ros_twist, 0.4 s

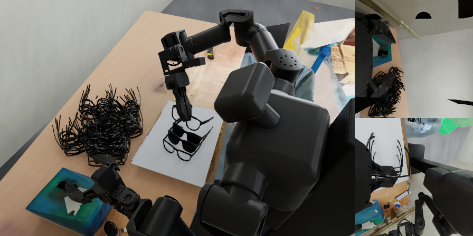R 271 -123 230, -51 50 -70, 22 86 45, 7. L 483 245 260, 96 -11 -25, -12 -99 -2, 108. Camera 27 476 1008, 27 -58 -77, -90 -43 1

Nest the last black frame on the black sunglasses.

right_twist: {linear: {x: -0.024, y: -0.060, z: -0.050}, angular: {x: 0.06, y: -0.11, z: 0.21}}
right_gripper: {position: 0.000}
left_twist: {linear: {x: 0.000, y: 0.000, z: 0.000}, angular: {x: 0.00, y: 0.00, z: 0.00}}
left_gripper: {position: 0.108}
